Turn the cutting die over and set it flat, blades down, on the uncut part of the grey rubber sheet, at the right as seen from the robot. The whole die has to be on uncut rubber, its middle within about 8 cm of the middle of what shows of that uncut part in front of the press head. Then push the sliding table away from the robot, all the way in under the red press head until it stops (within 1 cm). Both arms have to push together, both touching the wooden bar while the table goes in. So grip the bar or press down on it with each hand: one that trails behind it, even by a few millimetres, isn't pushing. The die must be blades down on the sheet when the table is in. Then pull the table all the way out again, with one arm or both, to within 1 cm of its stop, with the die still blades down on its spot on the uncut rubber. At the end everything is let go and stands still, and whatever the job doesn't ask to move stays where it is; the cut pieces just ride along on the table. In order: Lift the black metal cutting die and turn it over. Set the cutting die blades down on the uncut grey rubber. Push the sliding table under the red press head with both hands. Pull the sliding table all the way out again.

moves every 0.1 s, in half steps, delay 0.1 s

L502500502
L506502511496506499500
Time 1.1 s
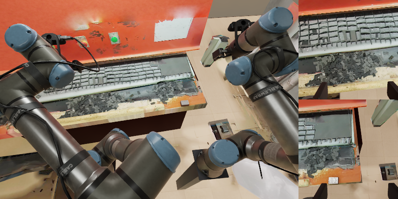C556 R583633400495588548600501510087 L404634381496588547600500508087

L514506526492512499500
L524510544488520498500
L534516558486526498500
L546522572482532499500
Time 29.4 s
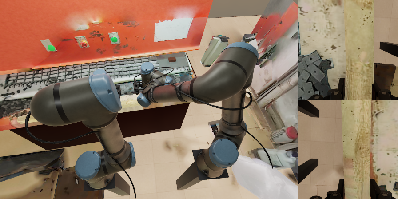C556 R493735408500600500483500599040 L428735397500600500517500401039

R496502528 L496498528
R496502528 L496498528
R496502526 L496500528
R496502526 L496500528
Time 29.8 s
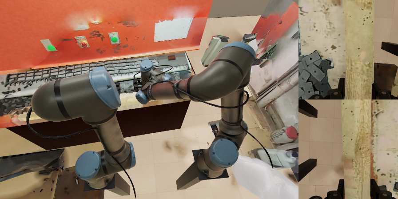C556 R492735413500600500483500599040 L427735402500600500517500401039

R496502528 L496500528
R498500528 L496498528
R498500528 L496498528
R496502526 L496498528
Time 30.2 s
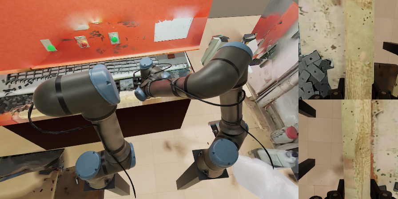C556 R492735418500600500483500599039 L426735406500600500517500401039

R496502526 L496498526
R496502524 L496498524
R499502522 L497498522
R497502520 L499500520
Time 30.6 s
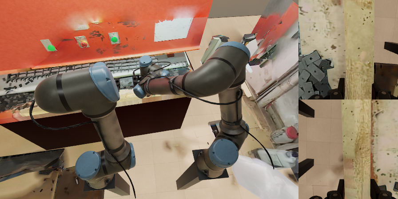C556 R491735422500600500483500599040 L425735411500600500517500401039

R497502518 L499500518
R498502516 L500500516
R498502514 L498498514
R498502512 L498498514
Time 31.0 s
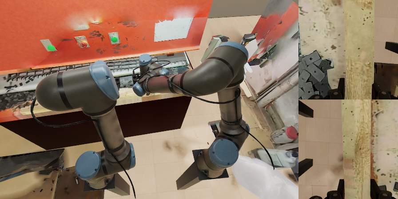C556 R490735425500600500483500599039 L425735413500600500517500401039

R500502512 L498498512
R500502512 L498500512
R500502510 L498500512
R499502510 L500500510
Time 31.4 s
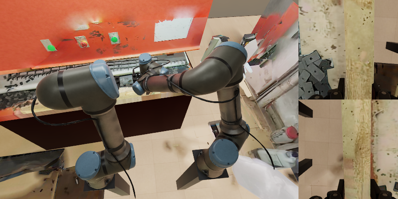C556 R490735427500600500483500599039 L424735415500600500517500401039

R499502508 L500498510
R499502508 L501498508
R501500506 L501498508
R501500508 L501498508
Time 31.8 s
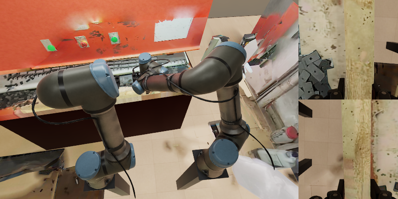C556 R490735428500600500483500599039 L424735416500600499517499401039

R501502508 L501498508
R499502508 L501498508
R499502508 L501500508
R499502508 L499500508
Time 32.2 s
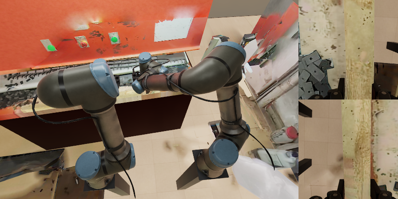C556 R490735429500600500483500599040 L424735417500600500517500401039

R499502508 L499500508
R499500508 L499498508
R499500506 L501498506
R500500502
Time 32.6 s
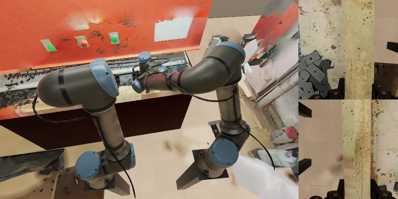C556 R490735430500600500483500599040 L424735418500600500517500401039

L502498502
L502500500
L502500500
L500498502
L500498500
L500498500
R500502500
R500502498 L502500498
R501502496
R501502496 L501500496
R501500494 L501500494
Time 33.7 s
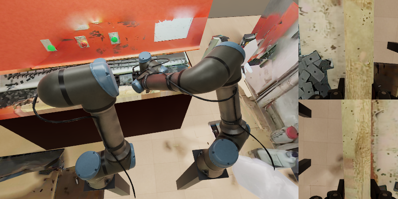C556 R490735430500600500484500599039 L424735419500600500517500401039

R501498494 L501500494
R501498492 L501500490
R501498490 L501500490
R500498488 L502500488
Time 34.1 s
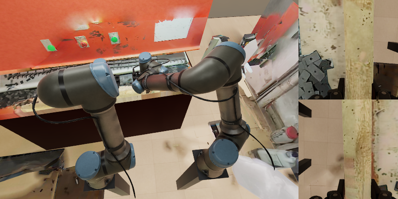C556 R490735429500600500484500599039 L424735418500600500517500401039

R500498488 L502502486
R500498484 L502502484
R501498482 L503502482
R503498480 L503502480
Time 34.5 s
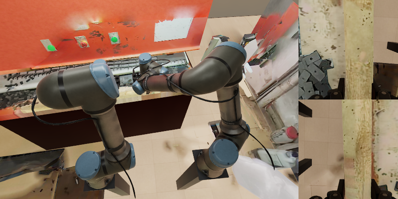C556 R490735427500600500484500599039 L425735416500600500517500401039

R503498478 L503502478
R504498476 L504502474
R502498474 L504502472
R502498472 L504502470
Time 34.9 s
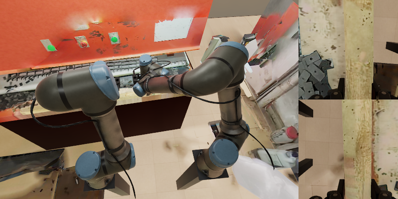C556 R491735424500600500484500599039 L425735413500600500517500401039

R502498470 L505500468
R505498468 L505500468
R505498468 L505502468
R503498468 L504502470
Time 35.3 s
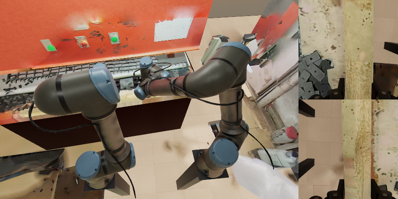C556 R492735419500600500484500599039 L426735408500600500517500401039

R503498468 L505502468
R503498468 L505502466
R503498468 L505502468
R503500468 L505502468
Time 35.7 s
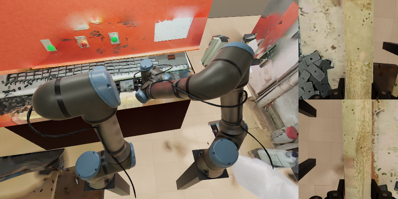C556 R492735414500600500484500599040 L427735402500600500517500401039

R505500468 L505502468
R505500468 L505502466
R505498468 L505502466
R505498468 L505502468
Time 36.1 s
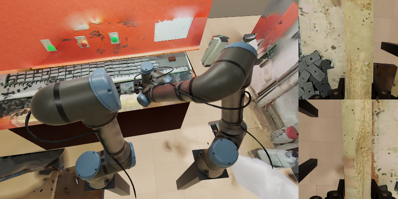C556 R493735408500600500484500599039 L428735397500600500517500401039

R505498468 L505500468
R505498468 L505500468
R505498468 L505502468
R503498468 L505502468
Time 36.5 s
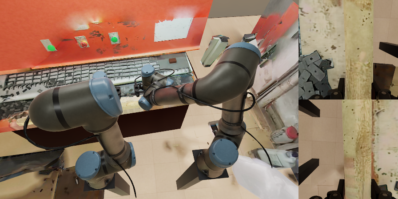C556 R494735403500600500484500599039 L429735392500600500517500401039

R503500468 L505502468
R503500468 L505502466
R505498468 L505502468
R504498470 L504502470
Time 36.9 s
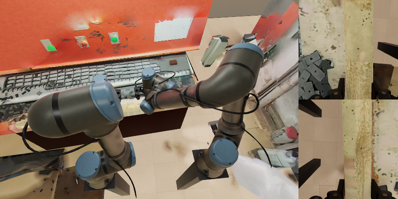C556 R495735398500600500484500599039 L429735387500600500517500401039

R504498474 L504502474
R503500478 L503502478
R503500480 L503502480
R502500484 L502502484
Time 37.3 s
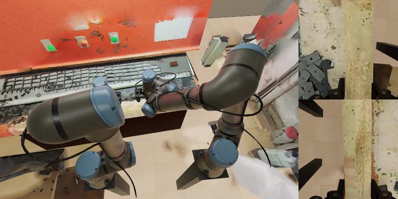C556 R496735394500600500484500599039 L430735383500600500517500401039

R502500486 L502500486
R501498490498500500530 L501500490500500500531
R501498492498500500530 L501502492500500500531
R501494496500500500529 L501498494500500500530
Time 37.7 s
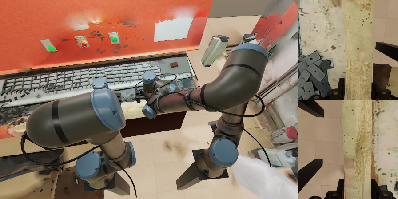C556 R496735392500600500484500599047 L431735381500600500517500401046

R498490498500500500516 L500494498498500500517
R498480498 L500482498
R500472498 L500474500
R498464500 L500466500
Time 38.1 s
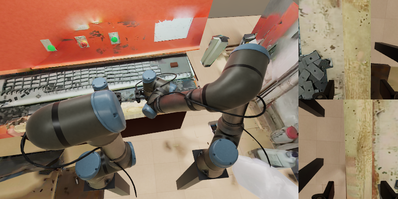C556 R496733392501600500484500599070 L431733380500600500517500401070

R498464500 L500468500
R498466500 L498468500
R500466498 L500468498
R500466498 L500466500
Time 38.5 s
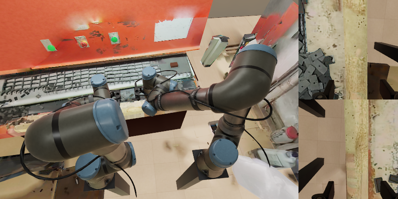C556 R496727392500600500484500599070 L431727380500600500517500401070

R500476498 L500478500
R498488500 L498492500
hold
hold
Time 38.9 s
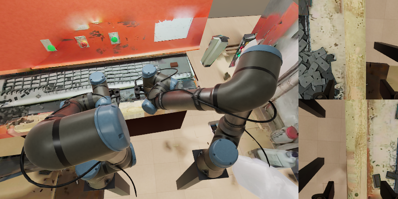C556 R496724392500600500484500599070 L431723380500600500516500401070

hold
hold
hold
hold
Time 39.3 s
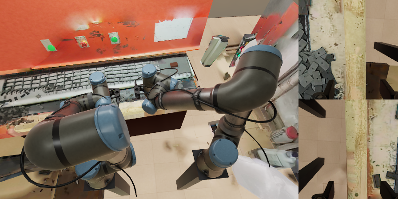C556 R496724392500600500484500599070 L430723380500600500517500401070

hold
hold
hold
hold
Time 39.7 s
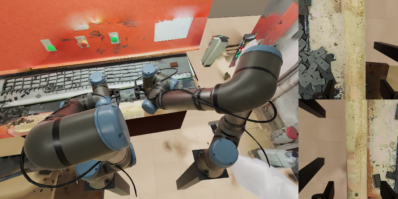C556 R496723392500600500484500599070 L430723380500600500517500401070

hold
hold
hold
hold
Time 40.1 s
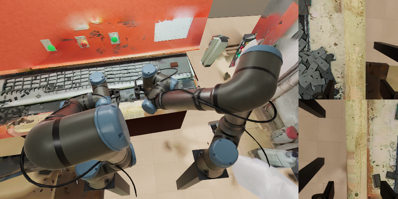C556 R496723392500600500484500599070 L430723380500600500517500401070

done
